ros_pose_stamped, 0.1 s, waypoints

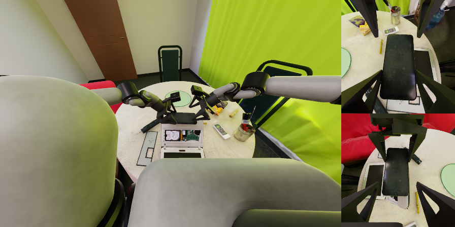R 399 -43 264, 0 69 -73, 100 0 1, 89. L 397 45 233, -1 -69 -73, -100 0 1, 77. Base. Camera 61 61 602, 70 1 -71, 0 -100 -1
right_pose: {position: {x: 0.3994, y: -0.0433, z: 0.2639}, orientation: {x: -0.656, y: -0.658, z: -0.263, w: 0.259}}
right_gripper: {position: 0.0887}
left_pose: {position: {x: 0.3970, y: 0.0454, z: 0.2333}, orientation: {x: 0.657, y: -0.657, z: 0.259, w: 0.264}}
left_gripper: {position: 0.0769}
base: {forward: 0.0000, left: 0.0000, turn_left: 0.000}

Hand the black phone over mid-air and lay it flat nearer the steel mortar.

right_pose: {position: {x: 0.3970, y: -0.0315, z: 0.2545}, orientation: {x: -0.656, y: -0.659, z: -0.263, w: 0.257}}
right_gripper: {position: 0.0900}
left_pose: {position: {x: 0.3970, y: 0.0455, z: 0.2332}, orientation: {x: 0.658, y: -0.656, z: 0.258, w: 0.264}}
left_gripper: {position: 0.0365}
